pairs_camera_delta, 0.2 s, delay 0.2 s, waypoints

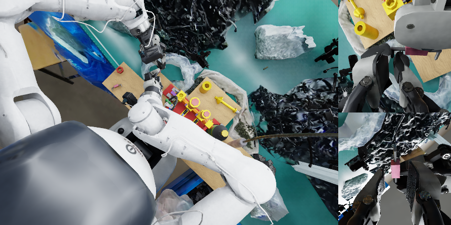R -53 -147 696, 3 -69 72, -45 -66 -61, 26. L -26 -186 708, 46 67 58, -89 34 30, 3. Camera 985, 0 -8 -100

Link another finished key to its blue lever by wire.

R: position x=+1 y=-4 z=+3 rotation rx=+0.1 ry=+0.2 rz=+0.0 grip=+1 | L: position x=+0 y=+0 z=+1 rotation rx=+0.0 ry=+0.1 rz=-0.1 grip=-3
